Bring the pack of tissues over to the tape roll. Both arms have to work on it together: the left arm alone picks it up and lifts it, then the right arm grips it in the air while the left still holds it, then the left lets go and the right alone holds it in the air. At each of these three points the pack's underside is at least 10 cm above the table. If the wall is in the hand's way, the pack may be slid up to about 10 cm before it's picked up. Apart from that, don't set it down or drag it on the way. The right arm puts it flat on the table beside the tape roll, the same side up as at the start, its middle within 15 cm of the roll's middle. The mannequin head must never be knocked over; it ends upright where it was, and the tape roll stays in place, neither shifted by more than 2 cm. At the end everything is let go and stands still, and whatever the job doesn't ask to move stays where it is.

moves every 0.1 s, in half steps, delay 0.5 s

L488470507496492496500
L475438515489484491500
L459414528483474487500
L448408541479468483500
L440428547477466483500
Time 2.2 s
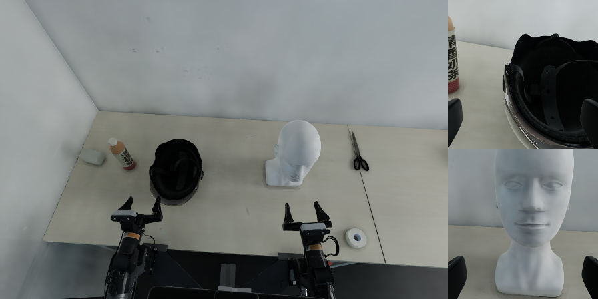C559 R573698320493506600600501507099 L429706326504522597599489498098

L441446551475468483500
L450466543479474487500
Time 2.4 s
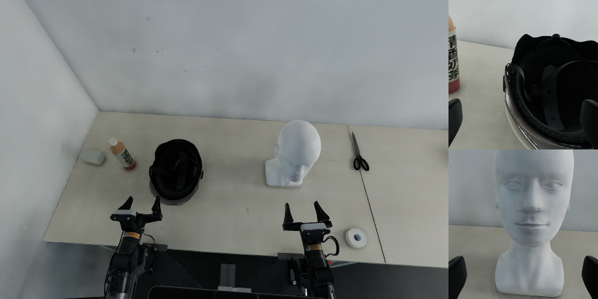C559 R573698320493506600600501507099 L429704326503523597599488500098

L448476543479476487500
L442482547477474487500
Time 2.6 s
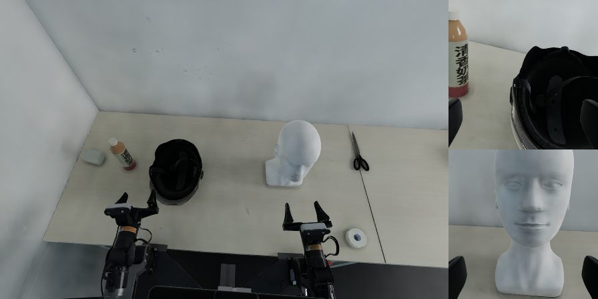C559 R573698320493506600600501507099 L425696329496528596598485508098

L444486545479478489500
L442490547479478489500
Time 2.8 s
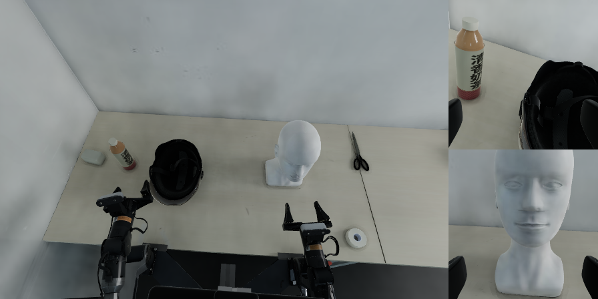C559 R573698320493506600600501507099 L421690333489534593596481519098

L437494549479476489500
L439496549479478487500
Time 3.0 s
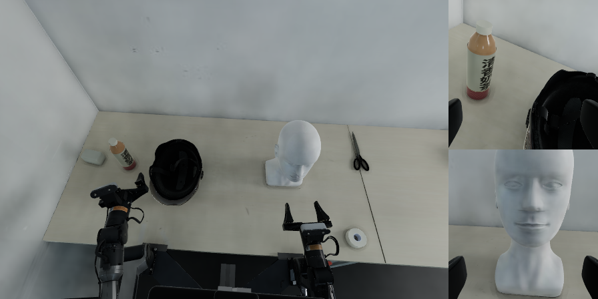C559 R573698320493506600600501507099 L416687337483540590594478527098

L432500548479476487500
L430504548479478487500
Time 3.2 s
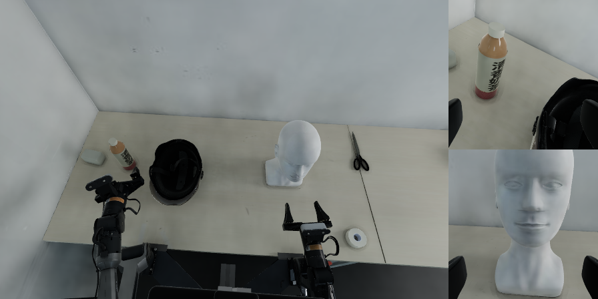C559 R573698320493506600600501507099 L413686340480545587592478533098

L428508548479476487500
L426514546479476487500
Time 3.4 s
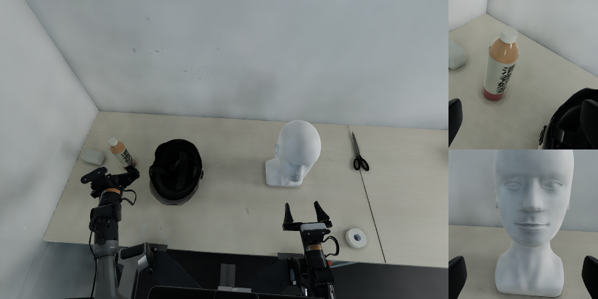C559 R573698320493506600600501507099 L407685345475552582588477541098

L426516546479478487500
L424516546479478487500
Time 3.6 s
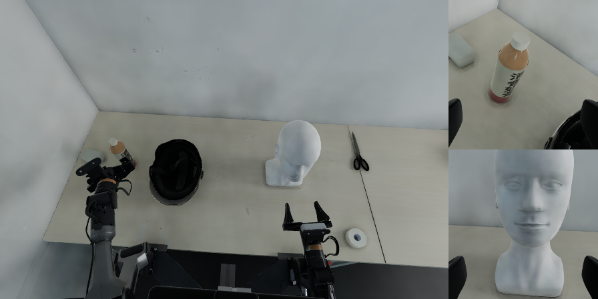C559 R573698320493506600600501507099 L402684349472557577584476549098

L446514531485484489500
L447518529485484489500
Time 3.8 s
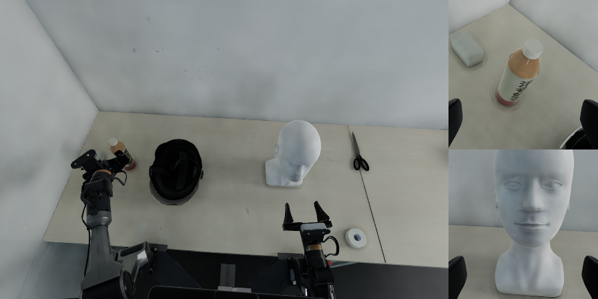C559 R573698320493506600600501507099 L398685352470562573581477553098

L442524533483482489500
L434528540481480487500
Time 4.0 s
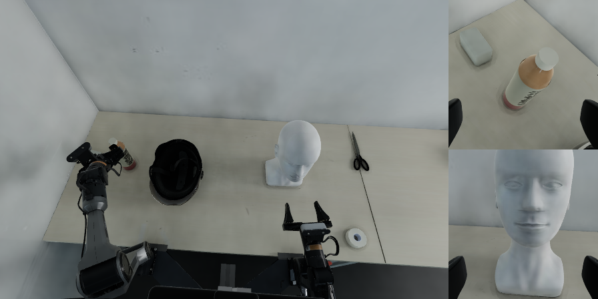C559 R573698320493506600600501507099 L392686357468567566577477560098

L449524529485484491500
L451530527485484491500
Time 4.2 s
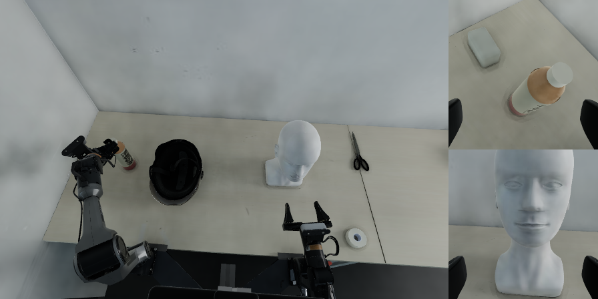C559 R573698320493506600600501507099 L385688362467573559571478567098

L450538533483484489500
L444546539481482487500
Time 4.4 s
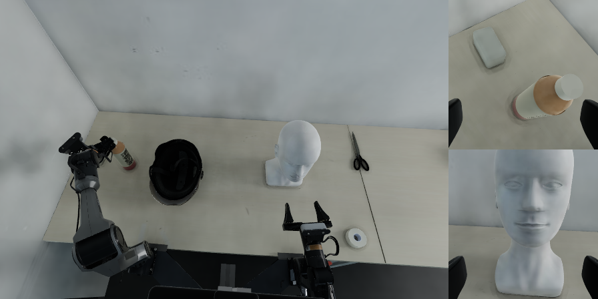C559 R573698320493506600600501507099 L381690364466576555568479570098

L457538526485486491500
L465544524485486491500
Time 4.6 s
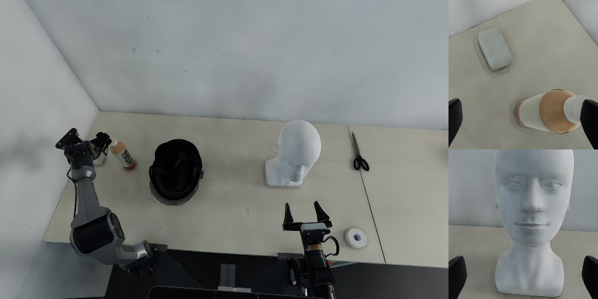C559 R573698320493506600600501507099 L377692367466579551564480574098

L465552528483486491500
L462562534481484489500
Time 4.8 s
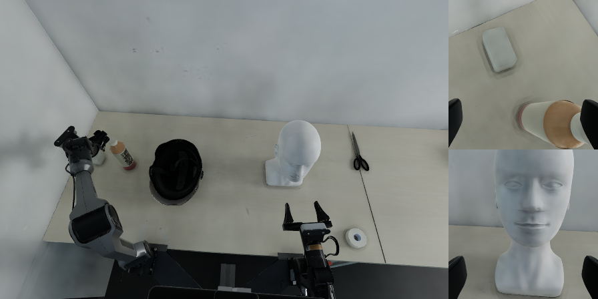C559 R573698320493506600600501507099 L372695371467583545560482578098

L471550522486488493500
L479554519486488493500
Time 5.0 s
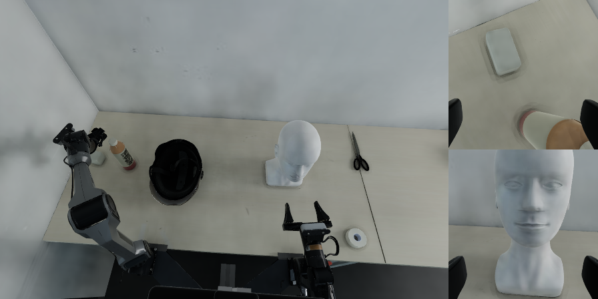C559 R573698320493506600600501507099 L369698374467585541557483581098

L479558521486488493500
L479566525486488493500
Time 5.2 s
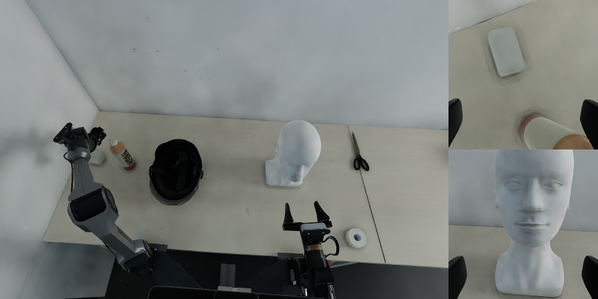C559 R573698320493506600600501507099 L366701376468588537554485583098

L485556519488492493500
L487548513490494495500
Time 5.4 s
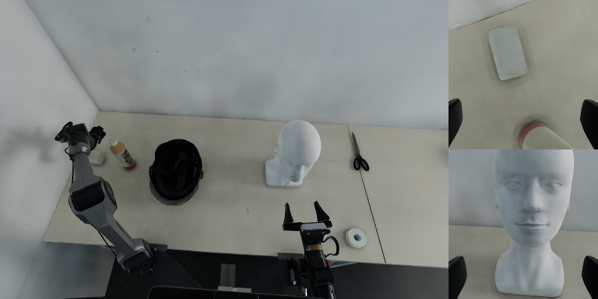C559 R573698320493506600600501507099 L363708380470591530549488586098

L489540511494496498500
L490536509496496498500
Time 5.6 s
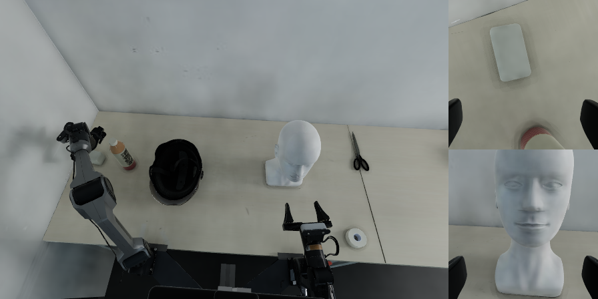C559 R573698320493506600600501507099 L362711381471592527547489588098

L490532507
L490524509
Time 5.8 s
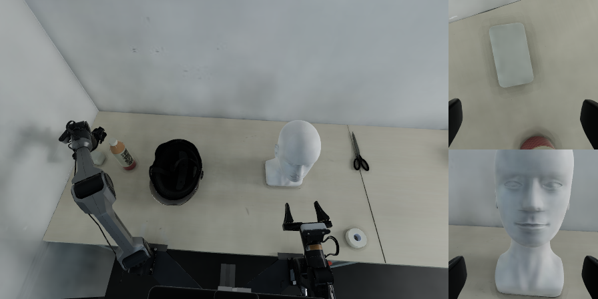C559 R573698320493506600600501507099 L359717384472593522544492589098

L491516511500498502500
L490514509
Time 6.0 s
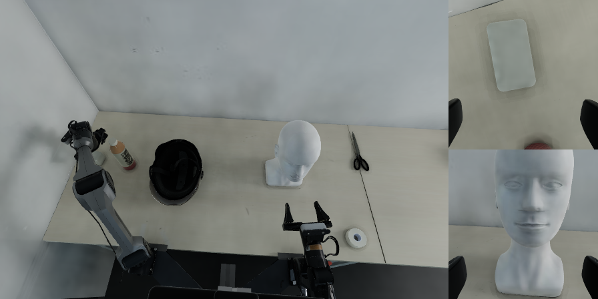C559 R573698320493506600600501507099 L358723385473595519542494590098

L490514509
L490514509500498500500
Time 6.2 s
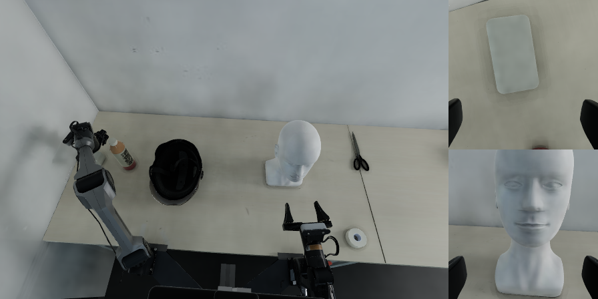C559 R573698320493506600600501507099 L358726385474595516541495591098

L490514509
L492508508
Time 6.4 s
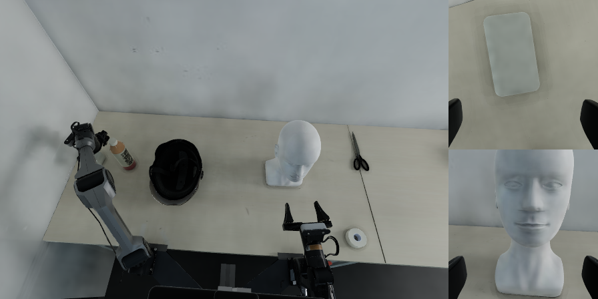C559 R573698320493506600600501507099 L358728386475595516541496591098

L496502506
L496498504
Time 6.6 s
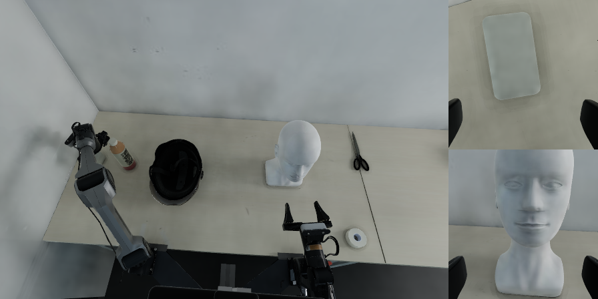C559 R573698320493506600600501507099 L357729386474595516541496591098

L496496504
L496496504
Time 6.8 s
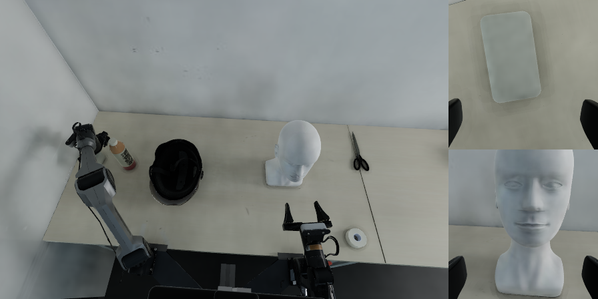C559 R573698320493506600600501507099 L357731387475596515541496591098

L496496504
L496496504
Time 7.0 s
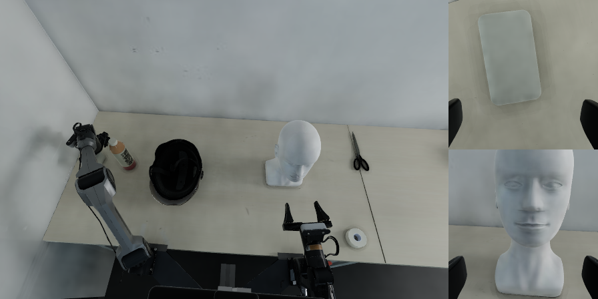C559 R573698320493506600600501507099 L357733387475596515541497591098

L496496504
L496496504
L496496504
L496496504
L498498502
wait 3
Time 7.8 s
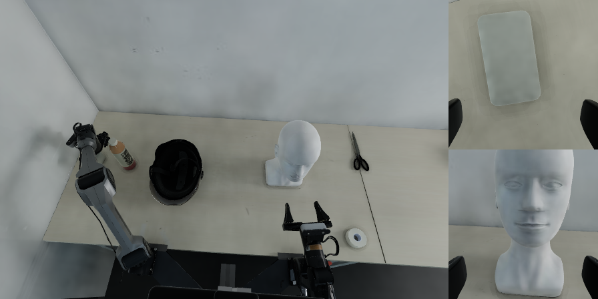C559 R573698320493506600600501507099 L357733387475596515540497591098

L488520497498494500500
L478536493498490498500
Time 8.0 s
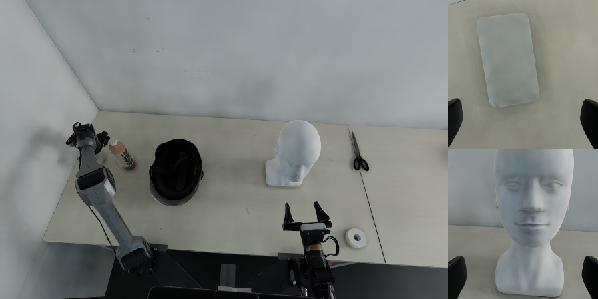C559 R573698320493506600600501507099 L357732387474595515540496591098

L472546492498486498500
L478532493498490498500
L484524499500494502490
L488520503500498504490
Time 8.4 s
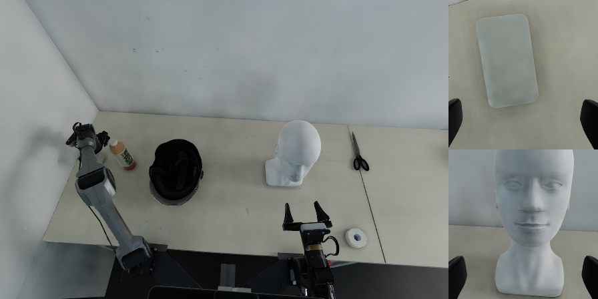C559 R573698320493506600600501507099 L356732388474595515540496592098

L488520503500498506495
L492524500
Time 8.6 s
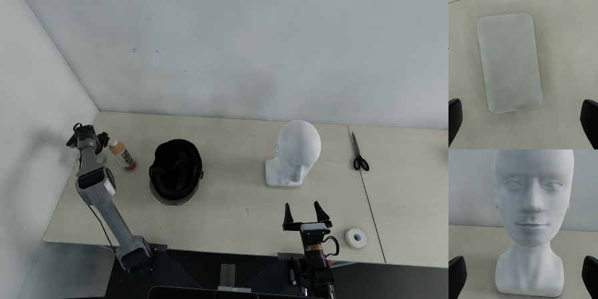C559 R573698320493506600600501507099 L355735387475596514537496593098

L496526498
L498526498498498502500
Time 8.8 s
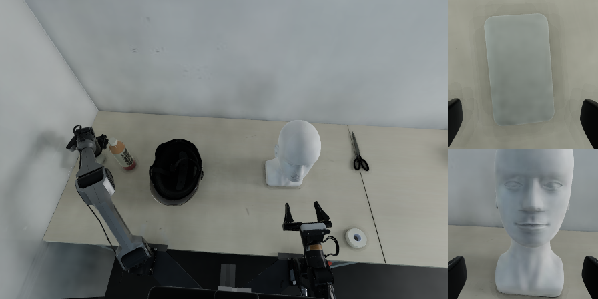C559 R573698320493506600600501507099 L353739387475596512534497594096

L498526496
L498524496496498502500
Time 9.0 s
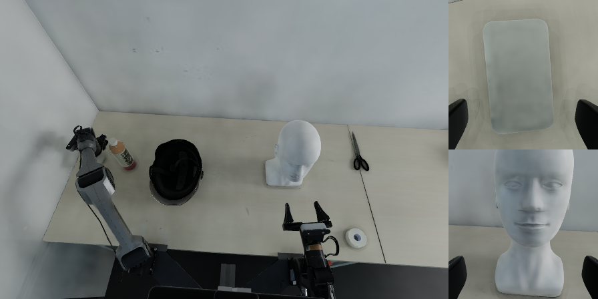C559 R573698320493506600600501507099 L352740387473595513534496594089

L500518496
L500512496498500502460
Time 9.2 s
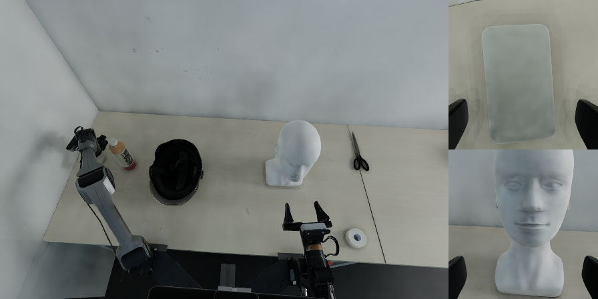C559 R573698320493506600600501507099 L351741388472595514533497594089

L502506498498500500460
L504506498498502500460
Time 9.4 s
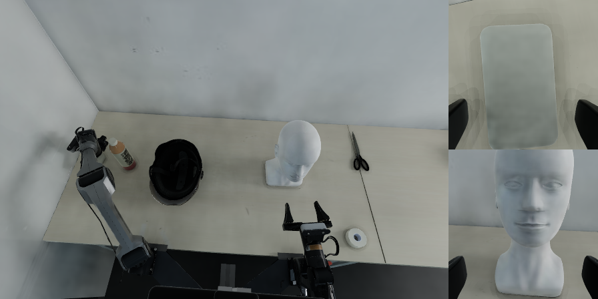C559 R573698320493506600600501507099 L351743388471595513533497594089

L504504498498502500460
L504504498498502500460
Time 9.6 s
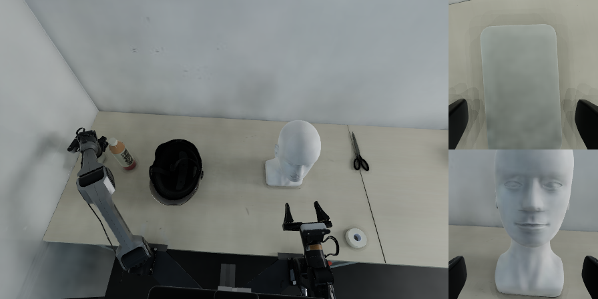C559 R573698320493506600600501507099 L350744388470595513532497595089

L504504498498502500460
L504504498498502500460
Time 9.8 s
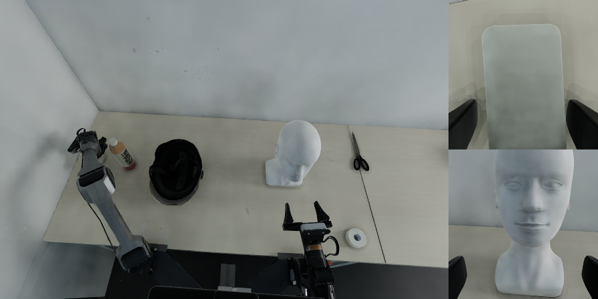C559 R573698320493506600600501507099 L350745387470595513532498595064

L504504498
L504504498
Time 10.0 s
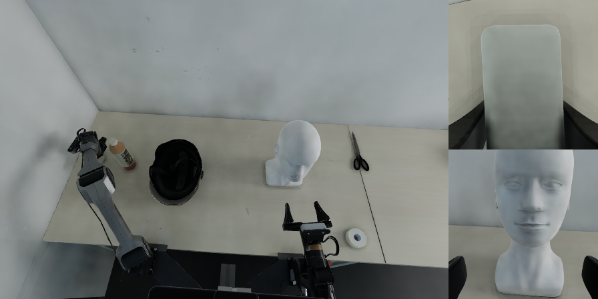C559 R573698320493506600600501507099 L350745388470594513532498595051

L504504498
L504504498
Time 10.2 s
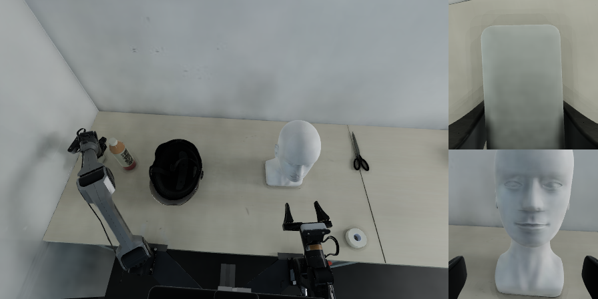C559 R573698320493506600600501507099 L350745388470594513532498595051

L504504498
L504504498
L504504498
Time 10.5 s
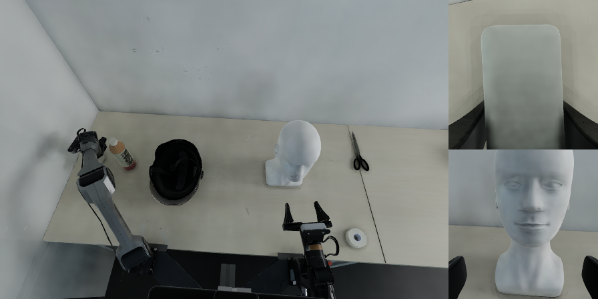C559 R573698320493506600600501507099 L350745388469594513532498595051

L504502498
L504502498
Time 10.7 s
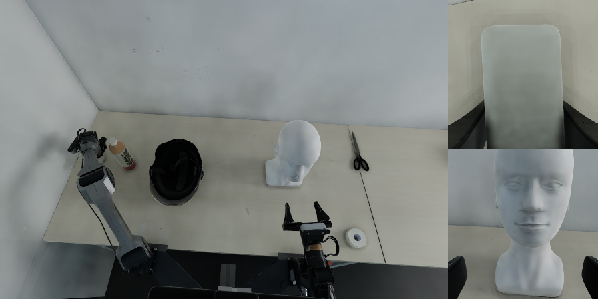C559 R573698320493506600600501507099 L350745388469594513532498595051

L504504498
L504504498
